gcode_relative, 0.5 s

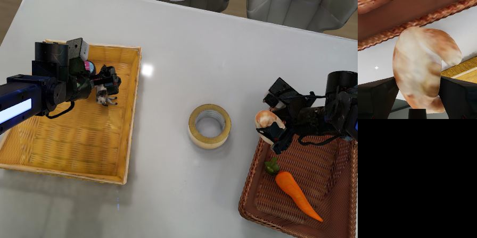R 423 -211 150, 23 58 -78, -79 58 20, 46. L 509 169 142, 48 -37 -79, 0 91 -42, 75. Camera 147 -26 895, 35 2 -94, 5 -100 0

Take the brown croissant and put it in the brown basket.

T1 G91 G1 X-5.0 Y-54.9 Z-12.9 A-18.7 B-4.0 C3.3 S29.9
T2 G91 G1 X33.4 Y38.5 Z-11.6 A14.7 B7.6 C11.4 S69.9
